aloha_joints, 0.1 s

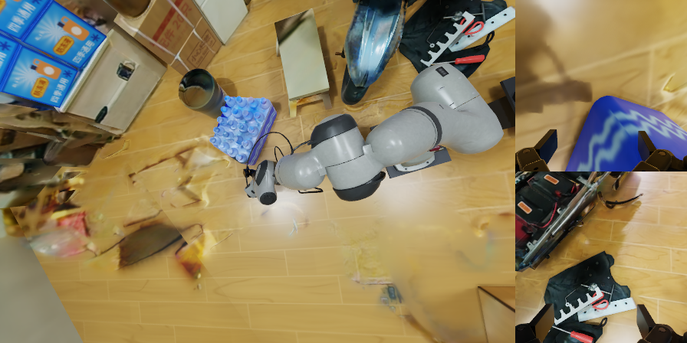R joints -4 -64 -8 -162 -1 127 -8, 348 -295 588, 50 2 -87, -2 -100 -3, 88. L joints 101 57 -15 -97 -56 158 -12, 85 916 95, 49 26 -83, 28 86 43, 88. Camera -68 629 1209, 11 24 -96, -29 -92 -27
[1.763, 0.997, -0.266, -1.697, -0.969, 2.753, -0.205, 1.00, -0.076, -1.117, -0.139, -2.822, -0.019, 2.211, -0.146, 1.00]

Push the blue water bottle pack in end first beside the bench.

[1.765, 1.024, -0.263, -1.651, -0.944, 2.721, -0.193, 1.00, -0.076, -1.117, -0.139, -2.822, -0.019, 2.211, -0.146, 1.00]
